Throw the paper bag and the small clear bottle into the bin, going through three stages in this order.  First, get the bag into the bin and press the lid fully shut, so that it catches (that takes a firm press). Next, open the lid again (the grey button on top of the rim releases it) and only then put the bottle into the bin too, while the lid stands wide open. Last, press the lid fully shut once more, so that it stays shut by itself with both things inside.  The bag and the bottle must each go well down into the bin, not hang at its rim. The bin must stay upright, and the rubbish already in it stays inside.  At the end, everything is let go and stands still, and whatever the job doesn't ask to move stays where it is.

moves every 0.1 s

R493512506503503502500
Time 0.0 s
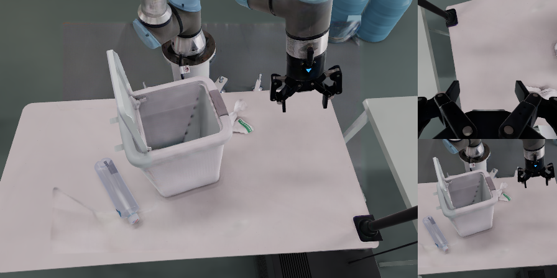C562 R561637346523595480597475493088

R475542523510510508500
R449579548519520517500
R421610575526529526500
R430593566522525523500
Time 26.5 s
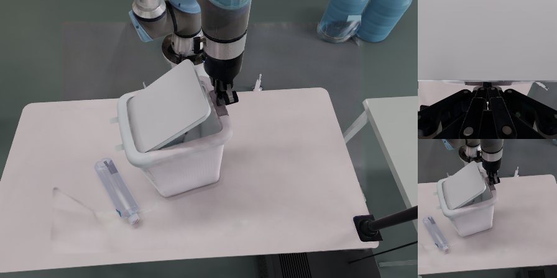C562 R510631348500600500529500404001

hold
R499494501
R499488501
R499488501
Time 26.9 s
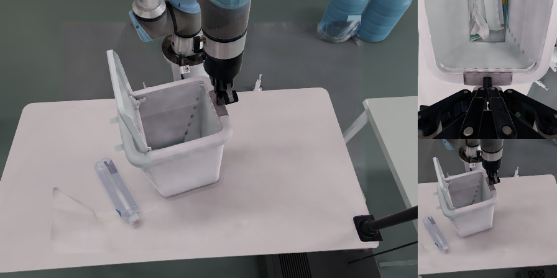C562 R510630349500600501529500404001

R502484501500500500540
R505482502500500500540
R507480502500500500540
R509478503500500500540
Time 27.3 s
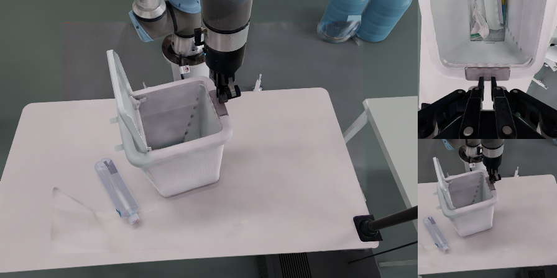C562 R511626349500600500529500404021

R510477503500500500540
R508483502500500500540
R505488501500500501540
R503493500500500501540
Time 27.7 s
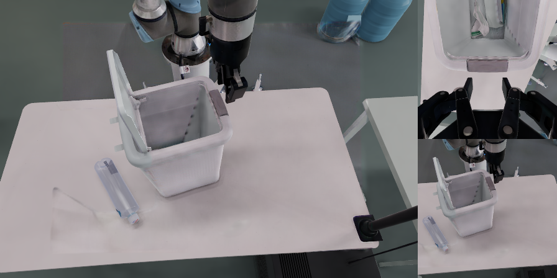C562 R513622350500600500529500404057

R501496500500500501538
R500498499500500500524
R500499499500500500510
R500500499500500500507
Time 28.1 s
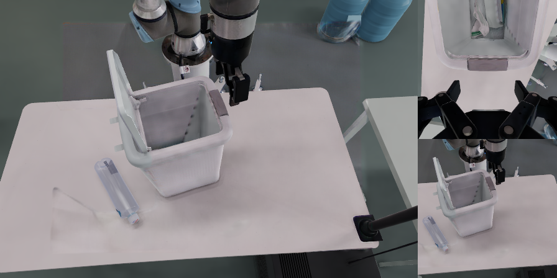C562 R514621350500600500529500404087

hold
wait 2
R493496498498502498500
R473485492494505492500
R444467486487510485500
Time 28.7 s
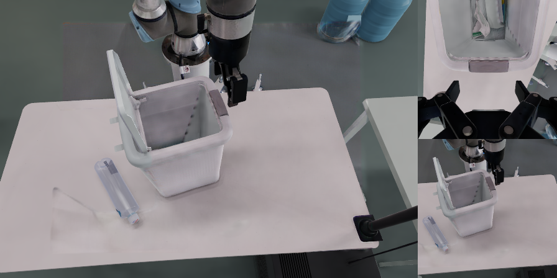C562 R511620349502600499528498404088

R411444483478514478500
R381422487468518473500
R399433492473515479500
R385419503466515480500
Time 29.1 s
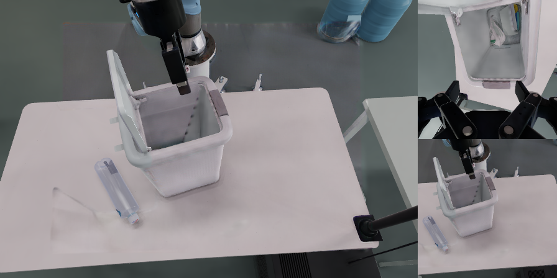C562 R488605345519595477512474404088

R416439506475511487500
R404427517469511488500
R400420529466511490500
R420435527472509493500
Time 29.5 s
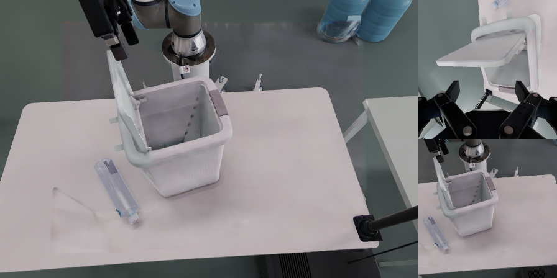C562 R465588348526584452499450413088

R424436533473509496500
R442449530478507498500
R460464522485505499500
R475477515490503500500
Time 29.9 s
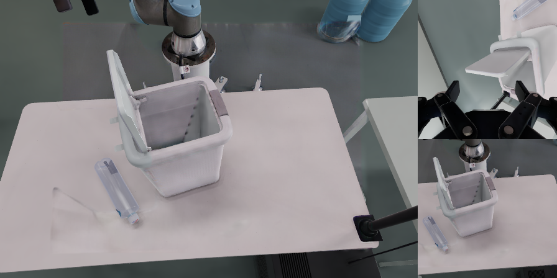C562 R450576355524572435493435425088

R487488509495501500500
R494494505
R498497503
R499498502
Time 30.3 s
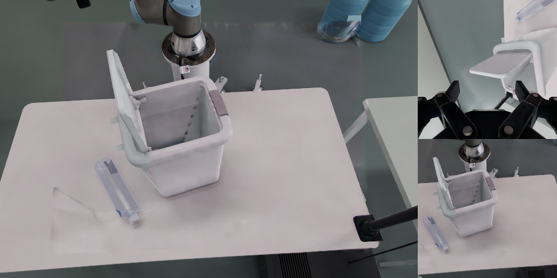C562 R447573356523570433492433427088

hold
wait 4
R499508494501501499500
R493527478503505494500
R483558456506510488500
